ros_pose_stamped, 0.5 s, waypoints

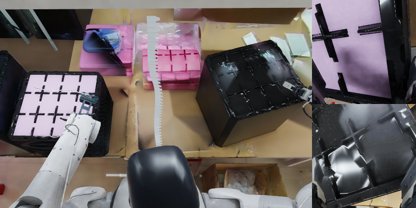R 453 -568 380, 76 16 -63, -11 -92 -37, 109. L 335 319 293, 42 29 -86, -18 -90 -39, 113. Camera -5 -4 1216, 42 1 -91, 0 -100 -1
right_pose: {position: {x: 0.4525, y: -0.5682, z: 0.3797}, orientation: {x: -0.893, y: 0.131, z: -0.405, w: 0.148}}
right_gripper: {position: 0.1088}
left_pose: {position: {x: 0.3352, y: 0.3185, z: 0.2931}, orientation: {x: -0.956, y: 0.129, z: -0.193, w: 0.178}}
left_gripper: {position: 0.1130}

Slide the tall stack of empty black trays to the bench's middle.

right_pose: {position: {x: 0.4686, y: -0.6035, z: 0.3803}, orientation: {x: -0.895, y: 0.079, z: -0.410, w: 0.158}}
right_gripper: {position: 0.1077}
left_pose: {position: {x: 0.3415, y: 0.3301, z: 0.2982}, orientation: {x: -0.953, y: 0.124, z: -0.199, w: 0.190}}
left_gripper: {position: 0.1076}
